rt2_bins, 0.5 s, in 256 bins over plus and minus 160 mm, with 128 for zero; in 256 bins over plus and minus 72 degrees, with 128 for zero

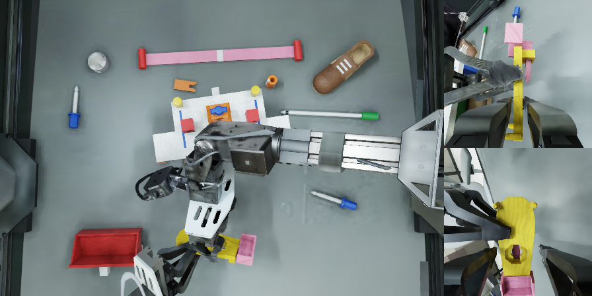R -99 10 86, -77 1 -64, 62 -26 -74, 57. L -110 47 89, 47 -69 -55, -76 0 -65, 10. Camera 24 -4 714, 7 0 -100, 0 -100 -1

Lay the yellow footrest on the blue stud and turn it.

0 128 129 132 128 128 128 186 129 128 127 128 128 128 255
